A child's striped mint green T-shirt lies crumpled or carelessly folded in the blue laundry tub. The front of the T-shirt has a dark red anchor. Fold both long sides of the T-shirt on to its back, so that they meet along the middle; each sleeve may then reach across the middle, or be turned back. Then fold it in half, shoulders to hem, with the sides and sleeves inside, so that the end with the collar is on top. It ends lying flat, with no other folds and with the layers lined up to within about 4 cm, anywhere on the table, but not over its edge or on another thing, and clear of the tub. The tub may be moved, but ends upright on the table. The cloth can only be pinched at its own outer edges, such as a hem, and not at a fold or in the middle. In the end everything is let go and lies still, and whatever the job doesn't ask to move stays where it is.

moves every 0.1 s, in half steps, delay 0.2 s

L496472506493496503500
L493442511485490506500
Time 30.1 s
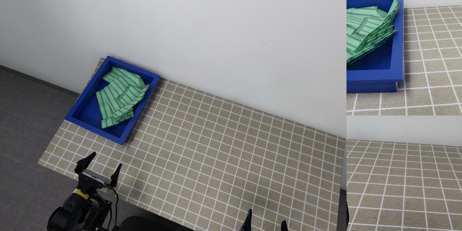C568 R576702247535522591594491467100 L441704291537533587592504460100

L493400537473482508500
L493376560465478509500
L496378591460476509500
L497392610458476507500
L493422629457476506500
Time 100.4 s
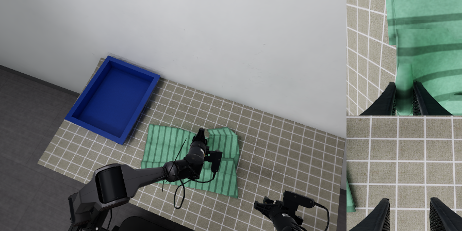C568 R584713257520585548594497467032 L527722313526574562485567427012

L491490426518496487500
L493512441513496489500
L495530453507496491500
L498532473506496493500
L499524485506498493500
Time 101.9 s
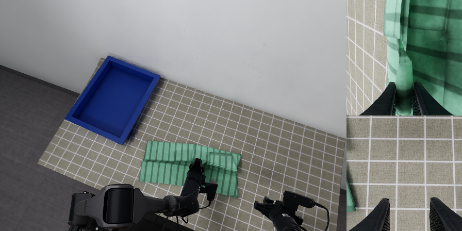C568 R584713257520585548594497467032 L525732292530561573489578439012

L503494501
L503496501
hold
hold
hold
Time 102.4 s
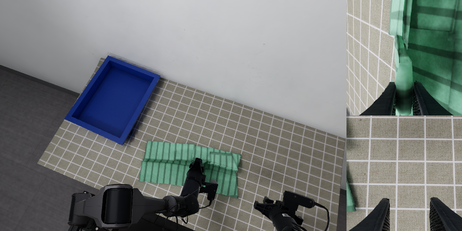C568 R584713257520585548594497467032 L525731292531560574490579440012

hold
hold
L502500499500500500520
L502500499500500500520
L500500500500500500509
hold
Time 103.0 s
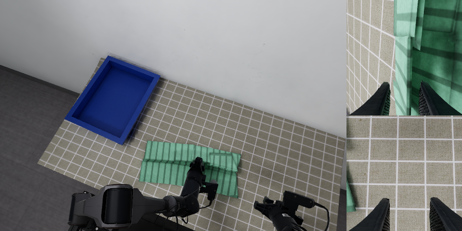C568 R584713257520585548594497467032 L526731292531560574490579440027

hold
hold
L499486492501502502500
L500472483503504501500
L492462473495492498500
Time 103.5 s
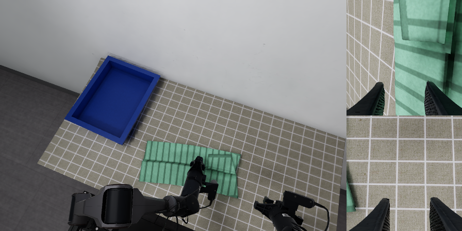C568 R584713257520585548594497467032 L526731292531560574490579440032

L483460468486478492500
L501466470471458475500
L522474474461446459500
L548474473454440447500
L558476474453440443500
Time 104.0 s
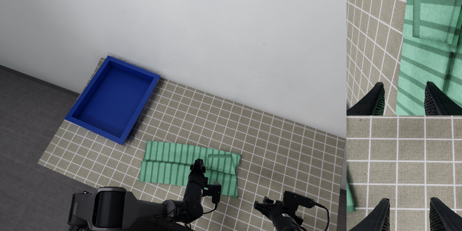C568 R584713257520585548594497467032 L527722288527563573505574433032

L564478471451440444500
L567478473449440444500
L569482467443442447500
L570484465440442450500
L569502461436442456500
